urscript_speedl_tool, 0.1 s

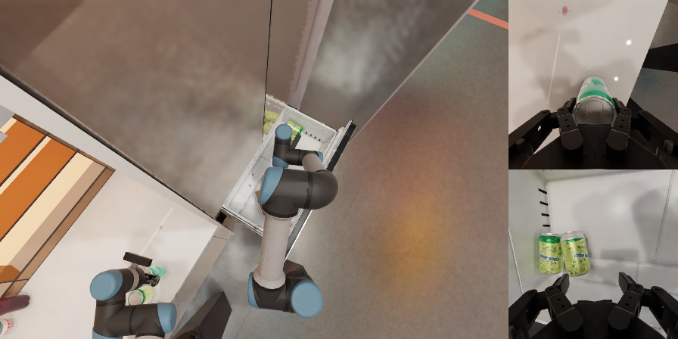R 151 1271 558, 9 96 26, -46 27 -85, 77. L -418 1049 -103, 1 100 -1, 96 -2 -26, 56. Camera 1432, 0 95 30, 100 0 0

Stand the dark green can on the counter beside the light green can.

speedl(in_tool([-0.010, -0.029, 0.040, 0.16, 0.04, -0.14]), a=5) # right
rq_move(25) # right
speedl(in_tool([0.000, 0.000, 0.000, 0.00, 0.00, 0.00]), a=5) # left
rq_move(131) # left
